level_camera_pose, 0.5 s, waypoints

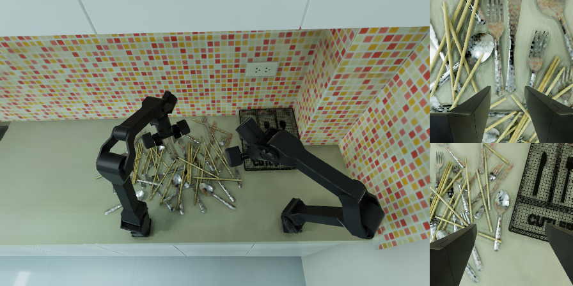R 99 699 403, -17 86 48, 96 3 28, 72. L -216 809 515, -2 100 3, 91 0 42, 35. Camera 896, -2 84 53, 100 3 0
R525675351483586548596503528072 L446702379498600503591500542035

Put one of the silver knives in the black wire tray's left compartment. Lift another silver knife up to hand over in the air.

R503690328490596526593500537036 L447704379498600500590502544037
